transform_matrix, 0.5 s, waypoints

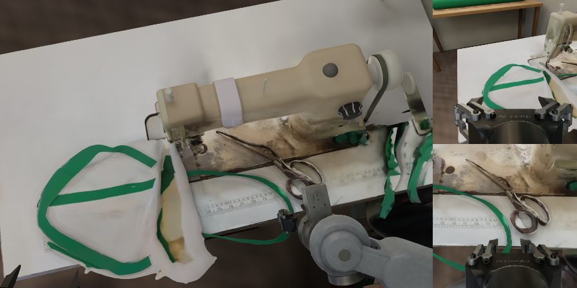R 334 -145 34, 42 1 -91, 2 -100 0, 42. L 300 332 192, 78 -24 -58, -30 -95 -2, 102. Camera 123 70 1162, 33 -8 -94, -23 -97 0
right matrix: 0.905 0.017 0.424 0.334 0.015 -1.000 0.009 -0.145 0.424 -0.001 -0.906 0.034; gripper: 0.042
left matrix: 0.547 -0.304 0.780 0.300 -0.191 -0.952 -0.237 0.332 0.815 -0.019 -0.580 0.192; gripper: 0.102

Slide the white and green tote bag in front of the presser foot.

right matrix: 0.905 0.017 0.424 0.339 0.018 -1.000 0.002 -0.143 0.424 0.006 -0.905 0.014; gripper: 0.041
